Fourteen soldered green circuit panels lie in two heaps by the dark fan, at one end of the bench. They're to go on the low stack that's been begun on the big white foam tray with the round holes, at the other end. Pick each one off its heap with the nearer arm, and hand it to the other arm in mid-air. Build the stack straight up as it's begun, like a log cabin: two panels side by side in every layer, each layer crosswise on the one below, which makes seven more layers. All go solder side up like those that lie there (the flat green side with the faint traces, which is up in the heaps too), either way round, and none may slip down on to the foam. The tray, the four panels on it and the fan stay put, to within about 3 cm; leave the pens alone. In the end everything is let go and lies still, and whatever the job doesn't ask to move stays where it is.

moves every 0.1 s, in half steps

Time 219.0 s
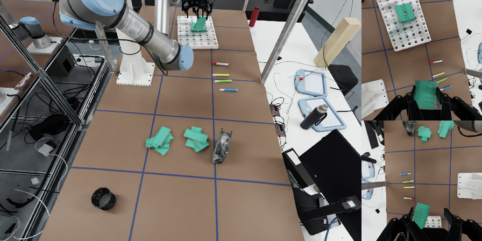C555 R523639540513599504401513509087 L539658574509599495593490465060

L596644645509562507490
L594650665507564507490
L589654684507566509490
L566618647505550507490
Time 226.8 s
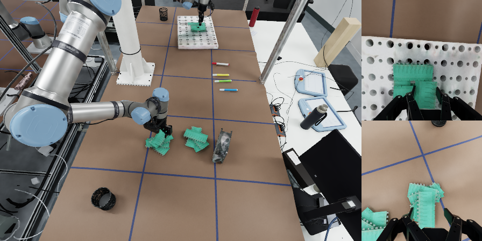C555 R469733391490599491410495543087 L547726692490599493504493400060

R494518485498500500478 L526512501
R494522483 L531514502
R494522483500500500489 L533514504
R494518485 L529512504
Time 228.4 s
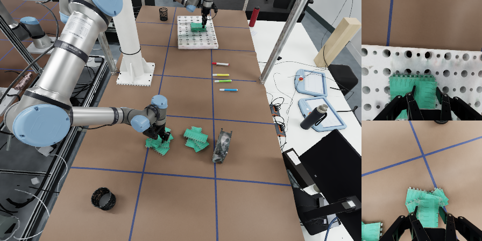C555 R466740386490599490410495543065 L555732692491599493504493400060

R500508502 L506508499
R500508502 L504508499
R500508502 L502508500
R500508502 L500508500
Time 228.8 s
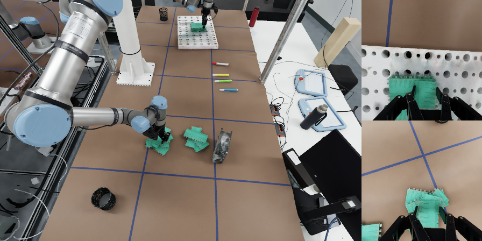C555 R466741386490599490410495543065 L556733692491599493504493400060

R501508504 L500508500
R503508504 L500508500
R503508504 L500508500
R503508504 L500508500
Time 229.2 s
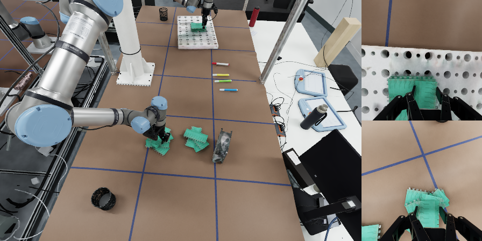C555 R466742386490599490410495543065 L556734692491599493504493400060

R501508504 L500508500
R501508504 L500508500
R501506504 L500506500
R501506504 L500506500
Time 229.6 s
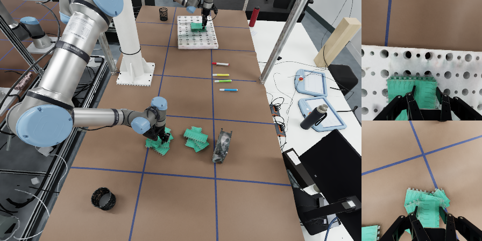C555 R466743386490599490410495543065 L556735692491599493504493400060

R503504504
R503502504
hold
hold
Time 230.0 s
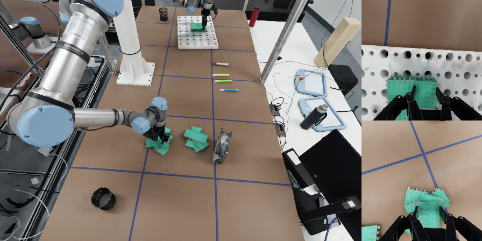C555 R466743386490599490410495543065 L556735692491599493504493400060

hold
hold
hold
hold
R500498498 L500500500500500500514
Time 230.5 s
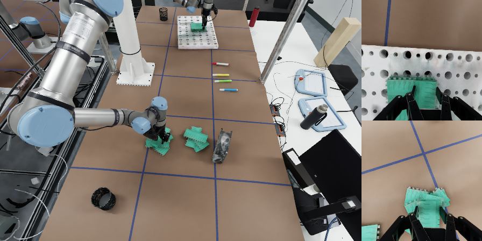C555 R466743387490599490410495543065 L556735692491599493504493400060

R500496500 L500500500500500500511
R500496500 L500500500500500500511
R500496500 L500498500500500500511
R500496500500500500493 L500498500500500500508
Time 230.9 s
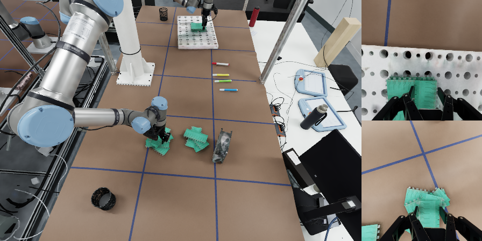C555 R467743387490599490410495543065 L556735692491599493504493400071

R500498498500500500493
R500484498500500500493 L500484500
R500472498 L500472498
R507444519500498500466 L495444478500494500509
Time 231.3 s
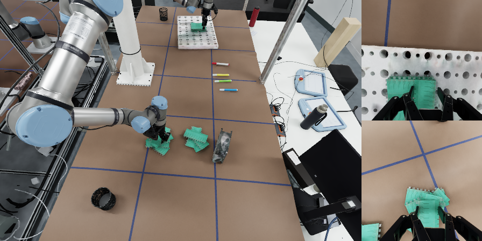C555 R467741387490599490410495543060 L556734692491599493504493400071

R515422538500496498467 L489422459500486500509
R530406573501494496467 L482408422500476498517
R540396602501492494490 L474398393500466498517
R549392623503490494490 L469396369500460498510
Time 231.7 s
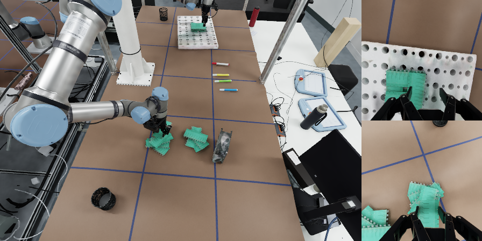C555 R469731394491599490409496541060 L554724684492599492512493401083

R557390640503488494490 L465396355498456498508
R545416609503490494490 L471422387498466500500
R545414613503490494490 L470422383498464500500
R548414617503490494490 L472420377498462498500
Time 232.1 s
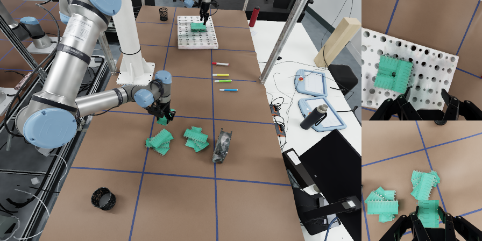C555 R475720408494599491407498537060 L551713668494599490528492404087

R553406628503490494490 L468412363500458498500
R557398640503490494490 L466404351500456498500
R545420609503492494490 L472424383500466498500
R545416611503492494490 L472422381500464498500
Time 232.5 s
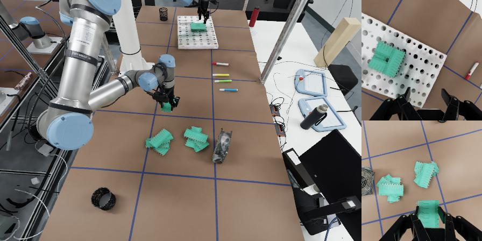C555 R481709423497600492406500534060 L547703652496599489543492410087

R545414615503490494490 L470420377500464498500
R551406628503490494490 L468412363500460498500
R557398640503488494490 L466406351498456498500
R545420609503490494490 L472426383498466498500
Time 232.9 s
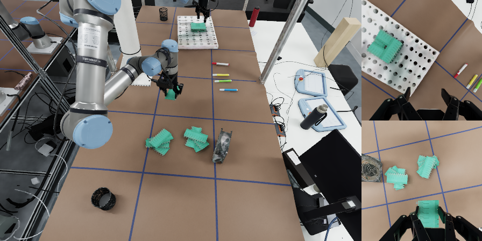C555 R487698438500600493405502530060 L543693637499599488557491418087

R545416613503490494490 L472424381498464498500
R545414615503490494490 L472420377500464498500
R551404628503490494490 L468412363500460498500
R557396640505488493490 L466404351500456498500
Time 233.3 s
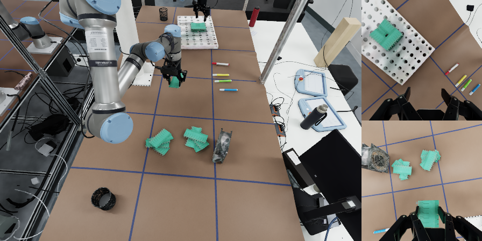C555 R493688452503600495403504526060 L540683622501599488569490428087

R545418609503492496490 L473424385500466498500
R545416613503492496490 L472422381500464498500
R545414615503490494490 L470420377500462498500
R551406628503490494490 L468412365500458498500
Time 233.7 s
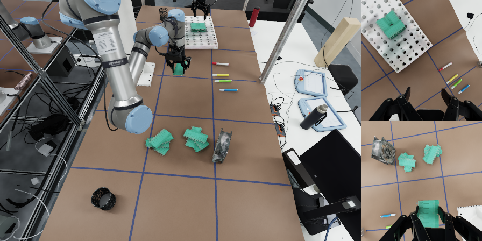C555 R498678466505600496403506522060 L537673606504599489579490440087

R557398640505488493490 L464404353500456498500
R545420609503492496490 L473424385500466498500
R545416613503492496490 L472422381500464498500
R548414617503492496490 L470420377500464498500
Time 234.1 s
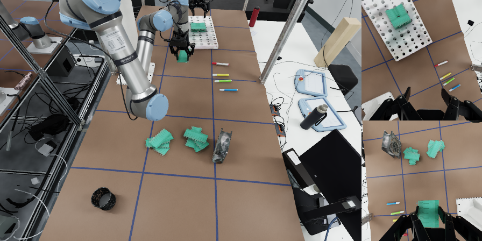C555 R504667480507600498402507518060 L533663591507599489588489453087

R551406628505490493490 L468412363500460498500
R557398640505488493490 L464404351500456498500
R543418609505490495490 L473426385500466498500
R545416613503490496490 L472424381502464498500
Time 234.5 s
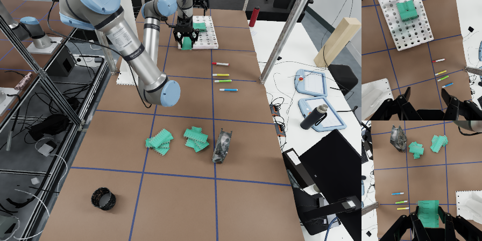C555 R510656495510600501401509514060 L530653575509599491594488468087

R546412617503490496490 L472420377502462498500
R552404630503490496490 L468412365502462498500
R555396640505490493490 L466404353502460498500
R543418611503494496490 L473424385500470498500
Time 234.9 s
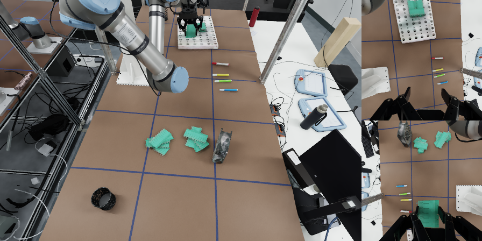C555 R516646510511599503401511510060 L526643559512599493598487483087

R539428598503496496490 L474432398500478500500
R534436586 L478442410500484500500
R524454561 L483458436500490500500
R518468542 L490472455
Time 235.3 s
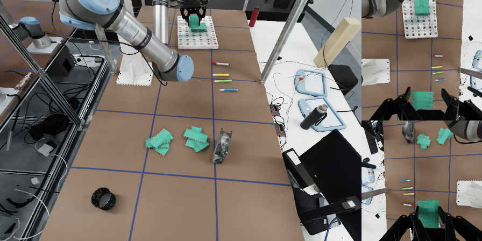C555 R520638520513599504401512509060 L524636548512599494599487491087

R509480525 L495484474
R506490513 L496492486
R503494508 L499496492
R503496506 L499498496
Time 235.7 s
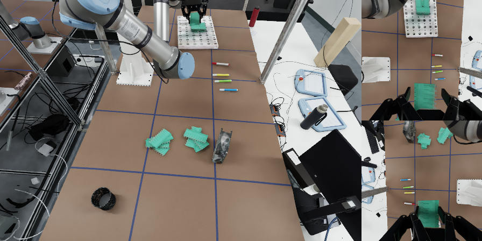C555 R521637522513599504401513509060 L523634546512599494599487492087

R501498504
hold
hold
hold
hold
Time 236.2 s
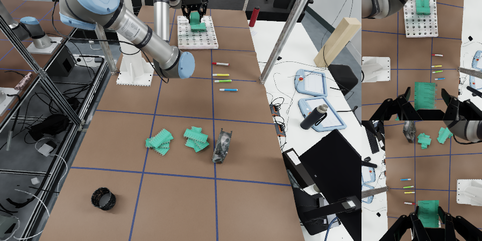C555 R521636523513599504401513509060 L523634546512599494599487492087

L500504498500500500485
L500504498500500498485
L499506496498500498485
L499508494
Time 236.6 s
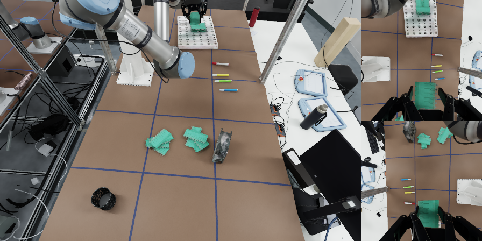C555 R521636523513599504401513509060 L523634546513599494599487492074

L499508496
L499508496498498498500
L499508496
L499508496
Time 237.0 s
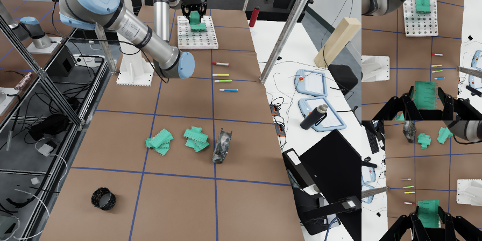C555 R521636523513599504401513509060 L523635545513599493599486493072

L499508496498496498500
L499508496
L499508496497496496500
L499506496
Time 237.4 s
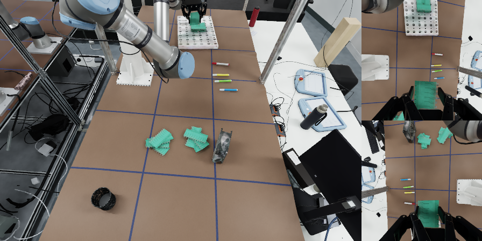C555 R521636523513599504401513509060 L523636544514599492599485494072

L500506498
L500504498
L500504498
hold
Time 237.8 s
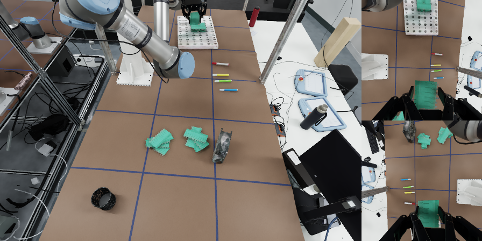C555 R521636523513599504401513509060 L523636544515599492599484495072

L500502500500500500460
L502502500500500500460
L502502500500500500460
hold
